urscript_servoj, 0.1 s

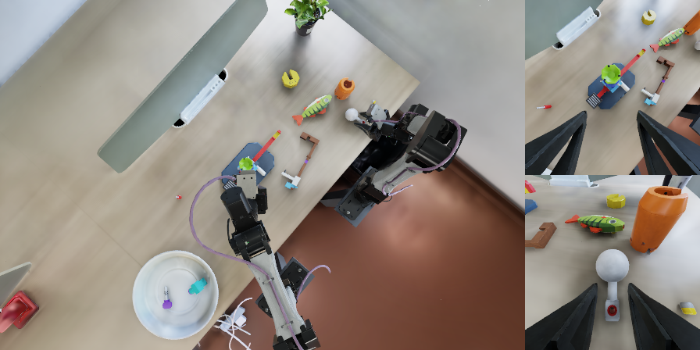R joints -81 110 39 -22 -58 -94, 180 -431 21, 84 17 -52, 20 -98 0, 39. L joints -25 80 71 -48 12 17, 311 42 226, 40 -41 -82, -71 -70 0, 63. Camera 240 50 1176, 7 -7 -100, -75 -66 0
servoj([-1.4096, 1.9117, 0.6776, -0.3884, -1.0168, -1.6341]) # right
rq_move(143) # right
servoj([-0.4293, 1.3968, 1.2390, -0.8345, 0.2067, 0.3046]) # left
rq_move(76) # left

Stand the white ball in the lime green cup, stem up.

rq_move(255) # right
rq_move(77) # left
